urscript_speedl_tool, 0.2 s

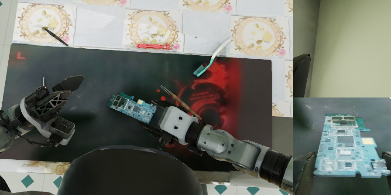R 4 652 73, -83 38 41, 45 0 89, 46. L -138 538 113, 84 -37 41, 9 82 56, 66. Camera 750, 0 99 17, 100 0 0

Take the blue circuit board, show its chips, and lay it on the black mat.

speedl(in_tool([-0.087, -0.014, 0.050, -0.09, -0.15, 0.09]), a=5) # right
rq_move(127) # right
speedl(in_tool([0.000, 0.000, 0.000, 0.00, 0.00, 0.00]), a=5) # left
rq_move(50) # left
